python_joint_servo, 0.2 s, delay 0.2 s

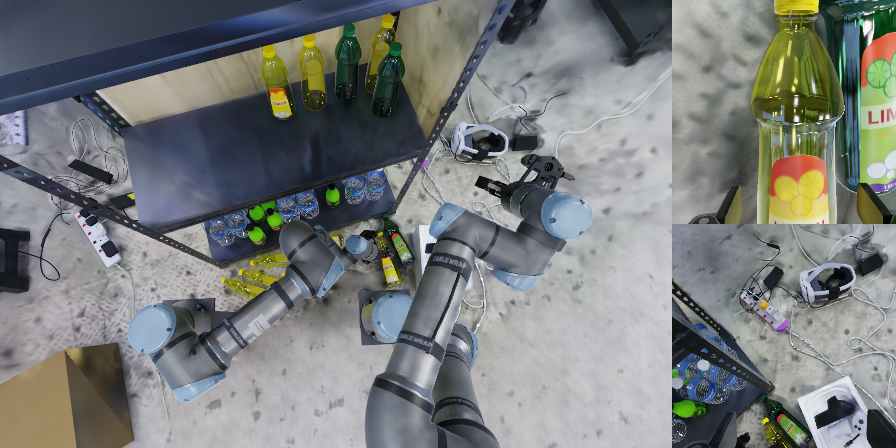R joints -120 -62 -130 -50 100 -1, 302 -578 840, 48 -8 -87, -41 -90 -14, 87. L joints -142 -190 -65 6 69 -66, 256 -386 80, -7 -48 -87, 19 -86 46, 80. Camera 3 -151 1677, 26 -1 -97, -4 -100 0
right.servo_j([-2.090, -1.081, -2.267, -0.877, 1.738, -0.011])
right.gripper.move(0.087)
left.servo_j([-2.474, -3.318, -1.135, 0.108, 1.204, -1.152])
left.gripper.move(0.080)

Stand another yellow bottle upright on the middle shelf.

left.servo_j([-2.497, -3.412, -0.977, 0.050, 1.214, -1.173])
left.gripper.move(0.081)
